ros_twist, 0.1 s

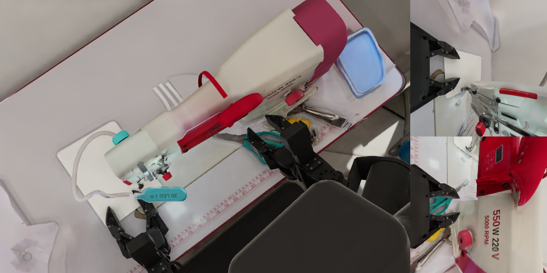R 280 -178 58, 77 0 -64, 0 -100 0, 45. L 328 171 17, 90 -3 -43, -3 -100 0, 61. Camera 174 58 1093, 15 -11 -98, -59 -81 0

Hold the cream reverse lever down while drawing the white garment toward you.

right_twist: {linear: {x: -0.004, y: -0.004, z: 0.000}, angular: {x: 0.00, y: 0.00, z: 0.00}}
right_gripper: {position: 0.045}
left_twist: {linear: {x: -0.005, y: -0.002, z: -0.001}, angular: {x: 0.00, y: 0.00, z: 0.00}}
left_gripper: {position: 0.060}
